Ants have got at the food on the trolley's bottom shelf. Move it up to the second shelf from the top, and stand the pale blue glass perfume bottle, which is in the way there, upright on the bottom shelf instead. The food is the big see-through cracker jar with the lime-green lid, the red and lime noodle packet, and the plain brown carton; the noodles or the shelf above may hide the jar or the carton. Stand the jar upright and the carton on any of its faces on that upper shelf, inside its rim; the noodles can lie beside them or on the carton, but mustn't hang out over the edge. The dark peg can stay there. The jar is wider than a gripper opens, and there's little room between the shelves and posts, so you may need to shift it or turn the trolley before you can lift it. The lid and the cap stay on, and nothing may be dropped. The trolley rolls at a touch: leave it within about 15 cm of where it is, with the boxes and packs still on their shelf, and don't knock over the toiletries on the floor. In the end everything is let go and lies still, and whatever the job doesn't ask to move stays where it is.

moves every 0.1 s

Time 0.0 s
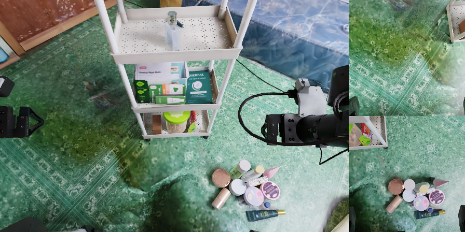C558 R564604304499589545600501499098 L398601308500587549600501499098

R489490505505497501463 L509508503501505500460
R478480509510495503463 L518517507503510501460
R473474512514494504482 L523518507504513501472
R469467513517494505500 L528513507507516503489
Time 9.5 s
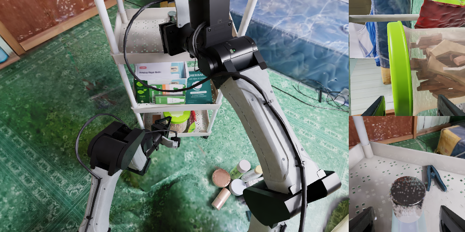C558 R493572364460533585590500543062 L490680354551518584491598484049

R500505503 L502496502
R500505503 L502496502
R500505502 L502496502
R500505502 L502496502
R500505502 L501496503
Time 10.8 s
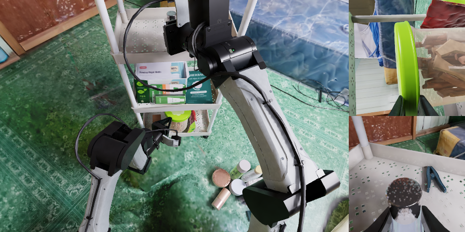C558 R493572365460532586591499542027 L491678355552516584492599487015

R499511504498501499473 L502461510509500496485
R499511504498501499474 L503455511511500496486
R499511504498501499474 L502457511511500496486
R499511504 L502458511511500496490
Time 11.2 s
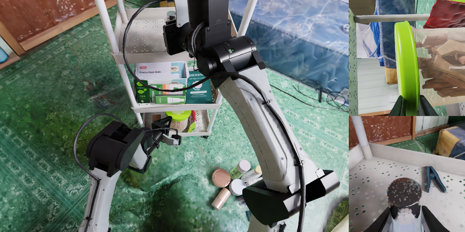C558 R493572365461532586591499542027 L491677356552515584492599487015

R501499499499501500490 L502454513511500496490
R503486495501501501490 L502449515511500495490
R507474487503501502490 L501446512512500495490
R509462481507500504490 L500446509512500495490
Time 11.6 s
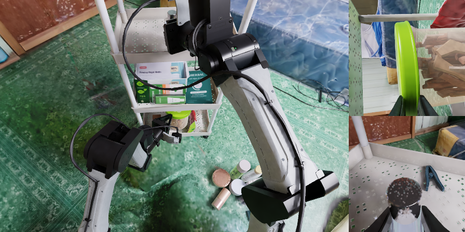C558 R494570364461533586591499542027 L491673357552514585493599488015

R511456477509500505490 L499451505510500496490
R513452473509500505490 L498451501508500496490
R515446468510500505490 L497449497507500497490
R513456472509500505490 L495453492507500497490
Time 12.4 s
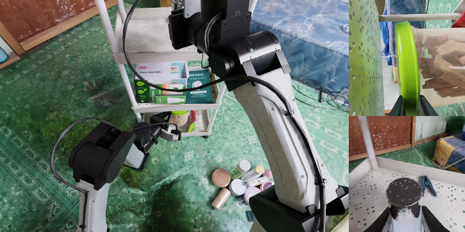C558 R496561358460527588591499542027 L491664355552512585494599489015

R503493493501500501490 L497487498503500499490
R503492493 L497489498502500499490
R503491493 L497492498
R503491494501500501490 L497493498502500499490
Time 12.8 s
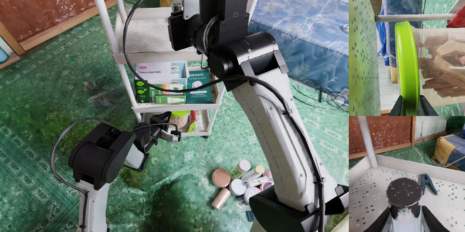C558 R496562358460528587591499542027 L490665354552514584493599488015

R502493495 L497494498502500499490
R502493495 L497497498501500499490
R501492497 L497500498500500499490
R501493497 L497502497
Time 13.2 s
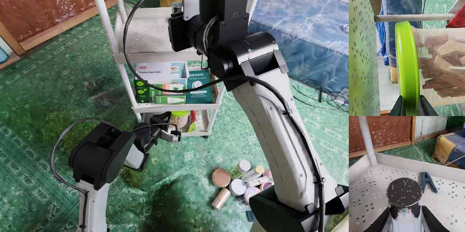C558 R496563358460529587591499542027 L490665354552515584493599487015

R501493497 L497501497
R501495497 L497500498
R501495497 L498497498
R501495497 L498497498
R501495497 L497497498
R501495497 L497496499
R501495497 L497496498
R501495496 L498496498
R501495497 L498496498
R501496497 L497496499
R501496497 L497496499
R501496497 L497496499
R501496496 L498496498
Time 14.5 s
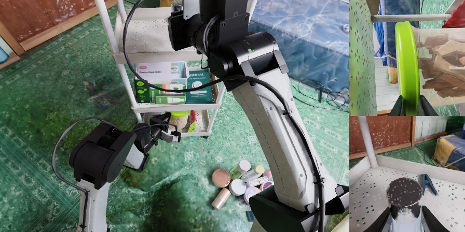C558 R496562358460528587591499542027 L490666354552516584493599486015

R501496497 L498496498
R506491484 L497487487503499501490
R510486471500501500490 L496477475505498503490
R513481465 L497470472507497504490
R517471455504501501490 L502461472510499503490
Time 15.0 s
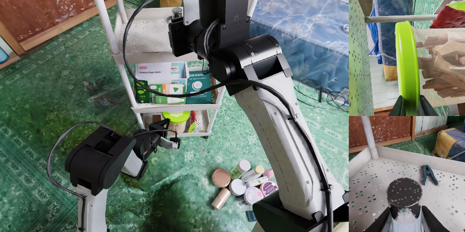C558 R497564354461532586591499541027 L489667346549520585489598483015

R522470450504501502490 L503466470510499503490
R520474453503501501490 L501473473508499502490
R522482460502500501490 L501478469506500502490
R524494468500500500490 L502478466506502501490
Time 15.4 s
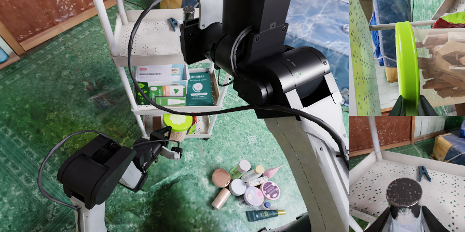C558 R503557341461529587591498541027 L491665335550522584485597483015

R523504474 L503477466507503500490
R527510480499499500490 L505475465507504499490
R533514484 L506475463506505498490
R530511486 L505475467506505497490
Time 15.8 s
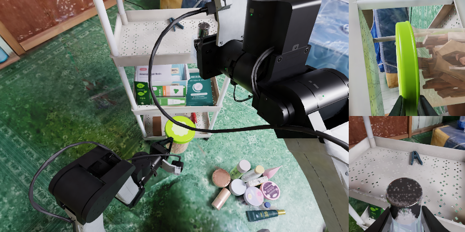C558 R511563337463533587592499540027 L493664322554523581483597483015

R527514488502497500490 L505473476506506496490
R525519491502495499490 L504472482505506496490
R527526493501495499490 L505471483504507496490
R519520493501496499490 L506475486504507496490
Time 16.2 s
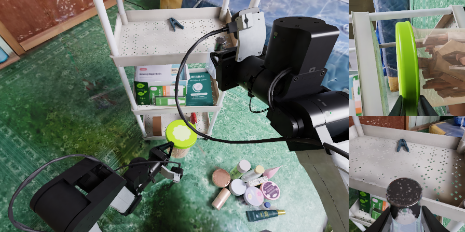C558 R520570336463533587592499540027 L493661318556523579483597484015

R516520492501495500490 L506466493505507495490
R518521493503495500490 L504458498505507494490
R524527493503496500490 L503446503508508492490
R517520492502496499490 L503447506510506491490
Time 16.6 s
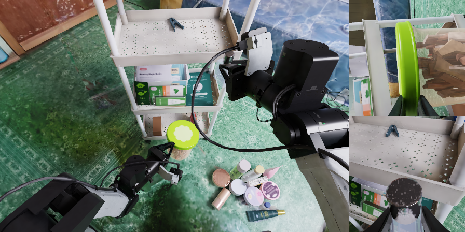C558 R528581337462533586591499541027 L494654315561524576483597483015

R514522492502495499490 L503446507510506492490
R515523492504495500490 L503445505508506493490
R519530492503496500490 L502438504509506493490
R513523492502496500490 L504440506511505492490
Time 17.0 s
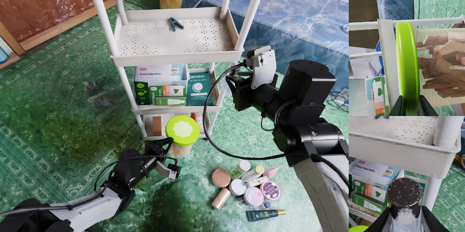C558 R534591337461532586591498542027 L493646316564523574484597484015

R510524492502496500490 L503437505511505492490
R511525492504496500490 L500437503509504493490
R514533492503496500490 L498431501509504492490
R510524493502496500490 L500435503511504492490
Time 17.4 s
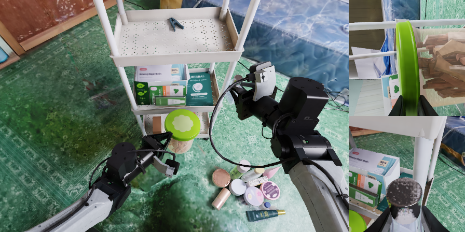C558 R538600338460530587590497543027 L493637316565523573485597483015

R505527493501496501490 L500432502512504492490
R502528494502497501490 L499434500510503493490
R503539493501497502490 L497430498510503493490
R504532493 L498432499511502493490
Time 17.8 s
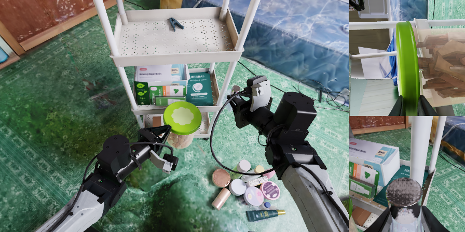C558 R539612337458529586590497544027 L492624316566519572488598486015

R502533494499499502490 L497430499511502493490
R499537496499499503490 L496431498510501493490
R497546497497500504490 L495427497510500493490
R497543497495500504490 L496433497511501493490
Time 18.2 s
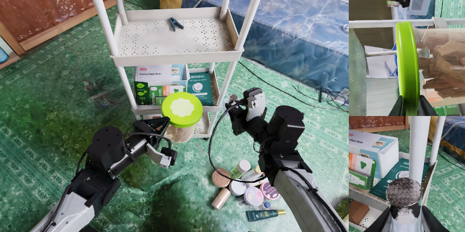C558 R540622337458527587590497544027 L491612316566517573489599487015

R495542497494502504490 L496431497512500493490
R492540497496503504490 L496432496510499494490
R490546497495503504490 L495429495509498494490
R494542497494503503490 L495433495511498494490
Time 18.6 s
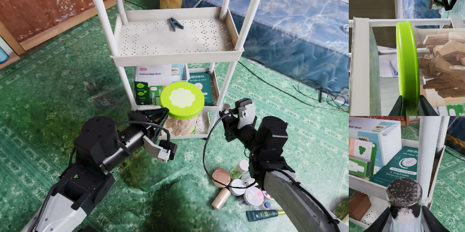C558 R537632337458526587590499544027 L491602316566517573490599487015

R491541497494505502490 L496432496511498494490
R486538496497506502490 L497436496509497495490
R483543495496507502490 L499435496508497495490
R491538495494507502490 L499444497508498495490
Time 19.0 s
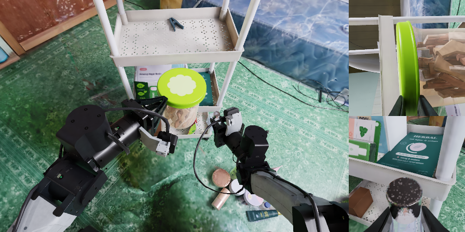C558 R531645336460528587591501541027 L491587315565513575492599490015

R491536495495508501490 L497444498508497495490
R487532496498509501490 L497443497507496495490
R481539494497509501490 L497436496508496495490
R490535494494508501490 L496443496509497494490
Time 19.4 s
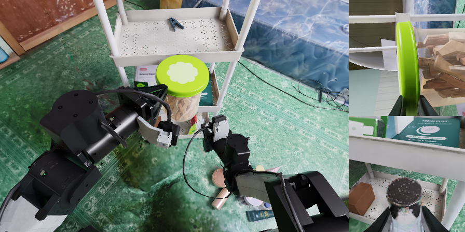C558 R523655335464528589593501538027 L491576315563512577493599491015

R491531497496510501490 L495441495509496494490
R487524501500511501490 L496442495507495495490
R479530502500510501490 L497436495508495495490
R489524502499509501490 L495444495509496494490
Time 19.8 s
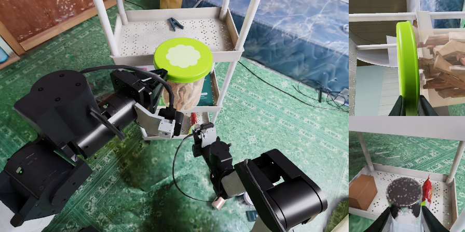C558 R516665334469530590594500533027 L491564315560510579494599492015

R490519508501510502490 L493443495509495494490
R486516513503511503490 L494444495507494495490
R478524513503511503490 L496438495507493495490
R481526518501510502490 L494439498508493494490
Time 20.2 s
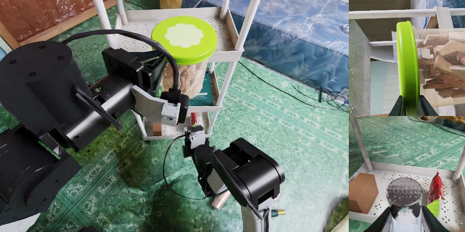C558 R508673337474528593596500527027 L492552315557509582494600493015

R485523526501511502490 L492444502508492494490
R488518533503510503490 L491451505507492495490
R493512523502508503490 L493464503506494496490
R494514522500506502490 L492470508506495496490
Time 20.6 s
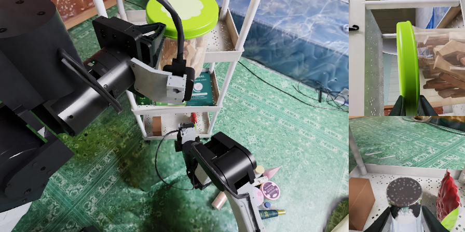C558 R503680346481526595598500520027 L492543317552507585495600495015

R492514527499506501490 L490473513506495497490
R488516535500506501490 L490472519506495498490
R492512525500505501490 L489475514506495498490
R493514523498504501490 L490476520506496498490
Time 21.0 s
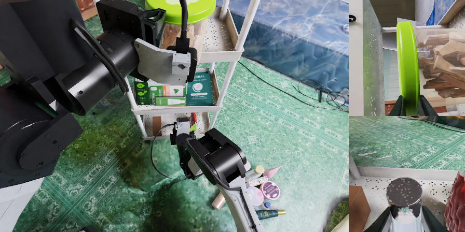C558 R499684355484526595599500516027 L492542323548507587495600494015

R492518525496504501490 L492474526507497498490
R490519528497503501490 L492473532508497498490
R492520523497503501490 L493476534508498498490
R495520518496503501490 L494476534509499498490
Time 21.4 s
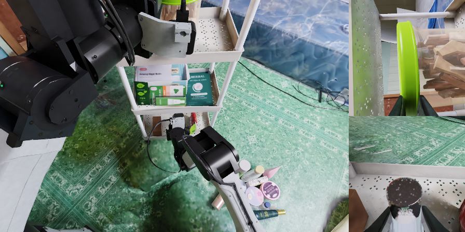C558 R495692363486532594599499515027 L490540338542507590496600494015

R497519516495503501490 L493473531510500497490
R500517510497503502490 L493480529508500498490
R503516505500503502490 L493488527505501498490
R505512502500502502490 L494488516505501498490
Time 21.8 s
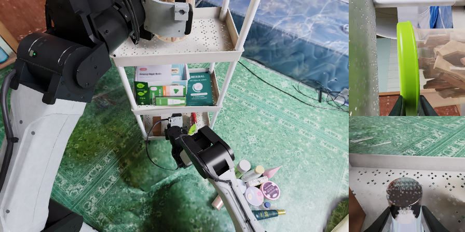C558 R493697365487535593599500514027 L489541349540507591496600494015

R505508502 L496499511502502499490
R504501503 L497505507499502499490
R503501503 L497511508497502500490
R503501503 L498511508497502500490
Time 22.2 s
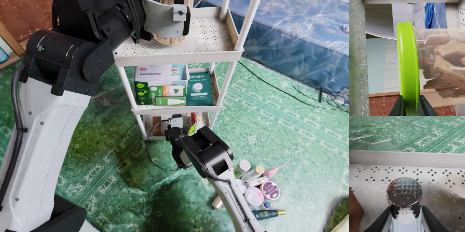C558 R493699365487535593599500514027 L488546353540511591495599490015

R503501503 L496503501501502498490
R503501503 L494492493505502497490
R503501503 L492484488506502496490
R503501502 L491483485506501497490
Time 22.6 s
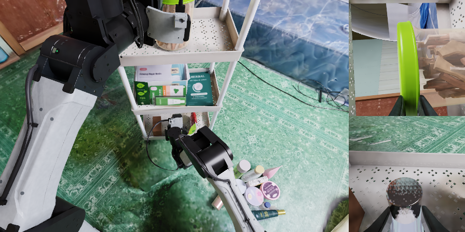C558 R493699365487535593599501514027 L489551355540513591495599488015

R502500501 L492487488505501497490
R502500501 L493490490505501497490
R502501501 L494491492504501498490
R502500501 L495493494502501498490
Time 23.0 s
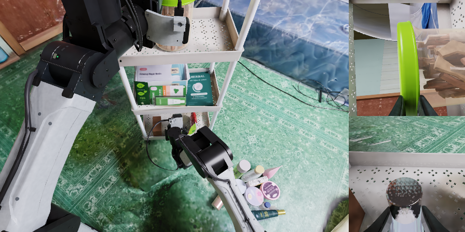C558 R493699365487535593599501514027 L488551354540511591495599490015

R502501500 L496495496
R502500500 L497497497501501499490
R502500500 L498500499
R502501500 L498500499
R502501500 L498500498
R502501500 L497499498
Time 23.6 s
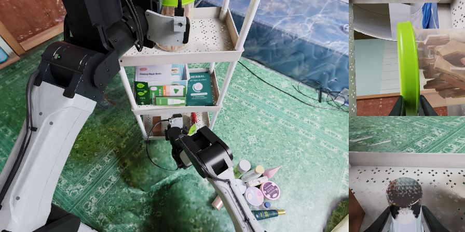C558 R493699365487535593599501514027 L489551355540511591496599490015

R502501500 L497499498
R502501500 L497499497
R502500500 L497499498
R502500500 L497499498
R502500500 L497499498
R502501500 L497499498
R502500500 L497499498
R502501500 L497499497
R502500500 L497499498
L497499498
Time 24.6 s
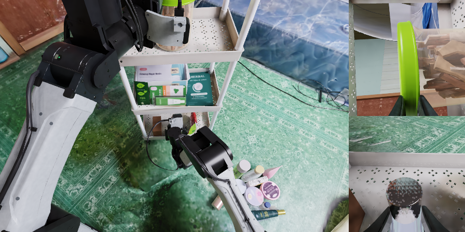C558 R493699365487535593599501514027 L489551355540511591496599490015

R502501500500501500529 L498499498500501500540
R502501500500501500529 L498499498500501500540
R502501500500501500523 L497499498500501500536
R501502500 L498499498500501500511
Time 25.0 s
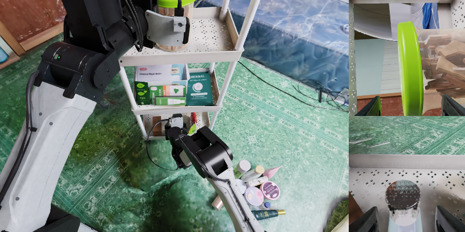C558 R493698365487534593599502513054 L489551355540511591496599490060

R501503499 L498499498500500500505
R501503499 L497499498
R501503499 L497499498
R501503499 L497499498
R501496486 L494512492496501501500
R501488473498499499500 L490525487492501503500
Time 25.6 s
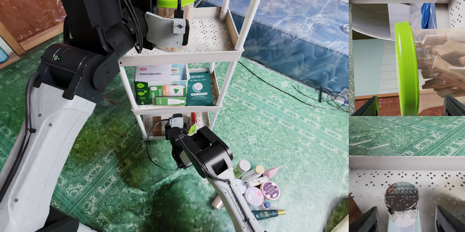C558 R495699364488534593599501512054 L488553354540513591495599488062

R502489472498499498500 L491523488492501502500
R499475471 L491515484495499499500
R497465469503499501500 L491512480497498497500
R498467469 L491509480498497496500
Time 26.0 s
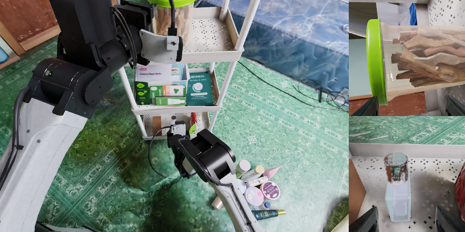C558 R497696354489536593599500512054 L485559348540519590495598482062

R502470467 L493516480497495493500
R507473464 L495529482495493490500
R510474464501500502500 L497538484493493489500
R514478472501501502500 L498543489492492488500
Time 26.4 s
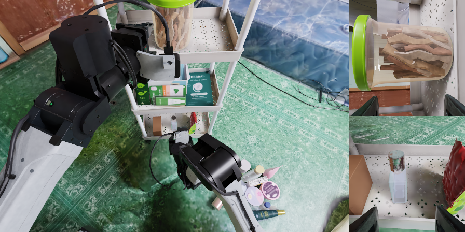C558 R500690343489535593599500512054 L483567341537518591505598479062

R519482478501503503500 L497544491492491487500
R523486481500503503500 L497546491491490487500
R525495488499503503500 L497547492491490486500
R527503496499502504500 L497546493492489486500
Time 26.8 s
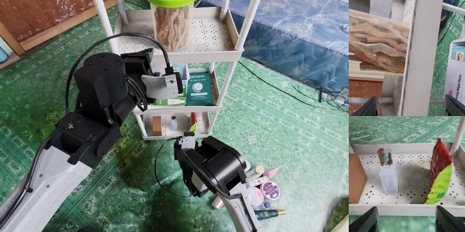C558 R506688339491534594600503509054 L483581338533520592519594473062

R529510501498502504500 L496546493492489486500
R527516501497501503500 L496547494493489485500
R523521500496501502500 L496547494493489485500
R521517503497501502500 L496548494493489485500
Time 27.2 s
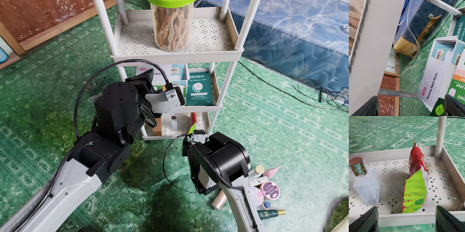C558 R515690342495531595600508503054 L483595336527522594535588469062

R513512501 L496548495493489486500
R505507499 L496548496493490487500
R497503498499497501500 L496548497493490487500
R497503497499497500500 L497539498494491490500
